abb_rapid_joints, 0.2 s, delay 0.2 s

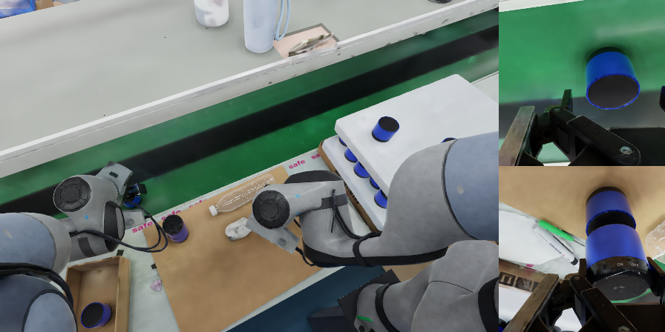R joints 23 -10 3 -159 -53 142 126, 372 -207 111, 28 -40 -87, 82 57 0, 60. L joints -2 25 -1 -132 8 181 -6, 623 249 56, 40 -4 -91, 9 100 0, 88. Camera 138 40 852, 45 -22 -87, -43 -90 0
T_ROB_R: MoveAbsJ [23.5,-9.8,3.2,-159.2,-52.7,141.6,126.2], vmax, fine, tool0;
T_ROB_R: g_MoveTo 59.5;
T_ROB_L: MoveAbsJ [-2.4,25.0,-1.5,-131.5,7.8,181.1,-6.1], vmax, fine, tool0;
T_ROB_L: g_MoveTo 87.8;

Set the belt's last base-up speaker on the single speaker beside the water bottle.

T_ROB_R: MoveAbsJ [23.0,-8.3,3.2,-158.8,-54.6,142.4,127.9], vmax, fine, tool0;
T_ROB_R: g_MoveTo 19.4;
T_ROB_L: MoveAbsJ [-2.8,27.8,-1.1,-129.8,7.8,182.1,-6.1], vmax, fine, tool0;
T_ROB_L: g_MoveTo 88.0;
